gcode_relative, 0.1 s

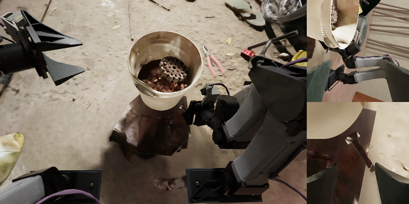R 258 -191 50, 65 35 -68, 19 -93 -31, 59. L 310 159 377, 54 -77 -33, 18 -28 94, 86. Camera 72 -21 696, 35 -2 -94, -1 -100 1

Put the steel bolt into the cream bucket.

T1 G91 G1 X4.3 Y0.9 Z-4.2 A0.0 B-0.4 C0.0 S58.4
T2 G91 G1 X0.0 Y0.0 Z0.0 A0.0 B0.0 C0.0 S87.0
